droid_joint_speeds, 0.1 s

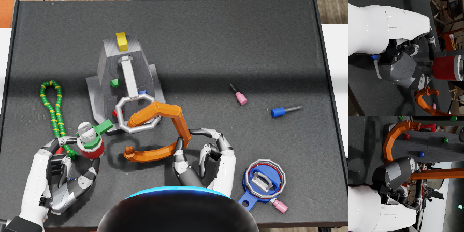R joints -12 1 35 54 -20 -58 -68, 303 -28 134, 74 62 28, 59 -79 19, 14, tips 5 86 180, -5 118 177, -14 82 116, -32 84 115, -51 89 116. L joints 13 42 -24 2 -27 -31 13, 277 122 125, 55 -83 6, -83 -55 4, 28, tips -3 -79 182, -12 -124 179, -21 -81 116, -38 -83 114, -56 -87 113. Camera 2 17 861, 42 -3 -91, -1 -100 3

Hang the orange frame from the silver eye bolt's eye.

[0.01, 0.03, -0.02, 0.00, 0.06, 0.08, 0.03, 1.00, 0.000, 0.000, 0.000, 0.000, 0.000, 0.000, 0.000, 0.000, 0.000, 0.000, 0.000, 0.000, 0.000, 0.000, 0.000, 0.00, 0.00, 0.00, 0.00, 0.00, 0.00, 0.00, 1.00, 0.000, 0.000, 0.000, 0.000, 0.000, 0.000, 0.000, 0.000, 0.000, 0.000, 0.000, 0.000, 0.000, 0.000, 0.000]
